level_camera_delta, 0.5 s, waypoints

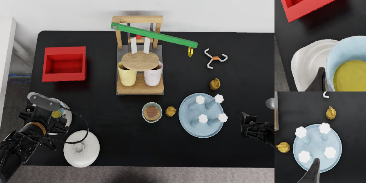R 316 532 84, 6 84 54, 99 0 -11, 86. L -274 681 128, -4 86 50, 91 23 -33, 72. Camera 859, 0 96 28, 100 0 0

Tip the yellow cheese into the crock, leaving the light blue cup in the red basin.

R500500500500500500500 L443490475487484535488
